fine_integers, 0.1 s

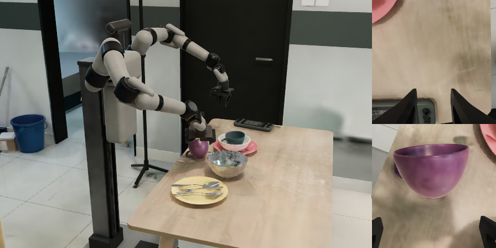R 373 18 108, -20 51 -84, 93 37 0, 89. L 369 412 172, -1 0 -100, -98 18 1, 31. Camera 921 -1650 840, -32 88 -34, 94 35 0
37315,1763,10769,-14677,-21779,-4429,8904,36864,41211,17207,20103,-24059,-41,3124

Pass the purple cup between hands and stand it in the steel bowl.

36664,3106,9651,-14352,-21815,-4422,8974,36871,41202,17202,20098,-24065,-39,3247
